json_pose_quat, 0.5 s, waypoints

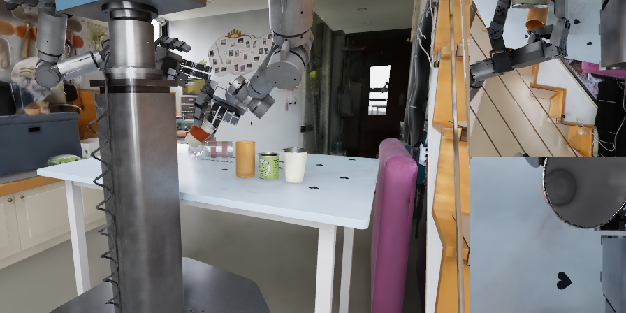R 373 83 172, -40 39 -83, -88 9 47, 54, tips -105 -37 152, -142 -110 146, -113 -123 148, -51 -80 42, -35 -101 42. L 447 199 409, -19 -98 -11, 59 -2 -81, 118, tips -106 27 156, -168 152 140, -146 175 142, -47 84 39, -29 104 40. Camera -530 -624 281, 83 53 -19, 54 -84 -1
{"right": {"position": [0.373, 0.083, 0.172], "rotation": [0.032, 0.607, -0.739, -0.291], "gripper": 0.054, "thumb": [-0.105, -0.037, 0.152], "index": [-0.142, -0.110, 0.146], "middle": [-0.113, -0.123, 0.148], "ring": [-0.051, -0.080, 0.042], "little": [-0.035, -0.101, 0.042]}, "left": {"position": [0.447, 0.199, 0.409], "rotation": [0.143, 0.292, 0.684, -0.653], "gripper": 0.118, "thumb": [-0.106, 0.027, 0.156], "index": [-0.168, 0.152, 0.140], "middle": [-0.146, 0.175, 0.142], "ring": [-0.047, 0.084, 0.039], "little": [-0.029, 0.104, 0.040]}}

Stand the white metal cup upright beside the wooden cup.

{"right": {"position": [0.378, 0.053, 0.116], "rotation": [0.088, 0.725, -0.682, 0.035], "gripper": 0.045, "middle": [-0.113, -0.123, 0.149], "ring": [-0.052, -0.080, 0.041]}, "left": {"position": [0.447, 0.199, 0.410], "gripper": 0.117, "thumb": [-0.106, 0.028, 0.156]}}
